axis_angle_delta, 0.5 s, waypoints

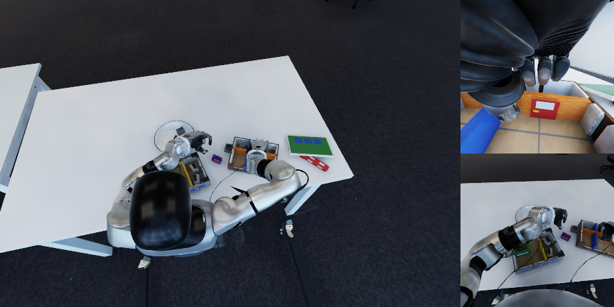R 304 -281 39, 11 -1 -99, -94 31 -11, 28, tips -12 -76 134, -12 -117 132, 0 -81 80, 14 -82 76, 29 -85 72. L 326 -95 85, -17 -46 -87, 90 -44 5, 27, tips -7 73 134, -10 112 132, 0 80 80, 14 84 74, 31 84 74. Camera -142 -125 831, 50 -6 -87, -14 -99 0

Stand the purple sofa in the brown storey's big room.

right position: 0.0 0.0 0.0; rotation: 0.10 0.55 0.83 0.6; gripper: 3.1; thumb: 0.0 -0.1 0.0; index: 0.0 0.1 0.0; middle: 0.0 0.0 0.0
left position: 3.6 5.1 2.2; rotation: -0.30 -0.42 0.86 8.7; gripper: 3.2; thumb: 0.0 0.0 0.0; index: 0.0 0.0 0.0; middle: 0.0 0.0 0.0; ring: 0.0 0.0 0.0
